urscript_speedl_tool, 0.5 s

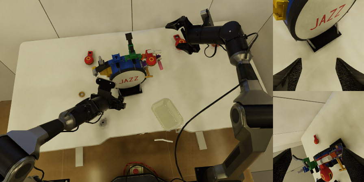R 143 600 516, -66 58 48, 50 82 -29, 92. L -94 775 338, 30 79 54, 93 -11 -35, 60. Camera 868, 0 90 43, 100 1 0

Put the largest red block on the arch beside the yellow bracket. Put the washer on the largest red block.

speedl(in_tool([0.042, 0.060, 0.033, -0.08, 0.04, -0.39]), a=5) # right
rq_move(19) # right
speedl(in_tool([-0.044, -0.121, 0.007, 0.06, 0.19, -0.18]), a=5) # left
rq_move(99) # left
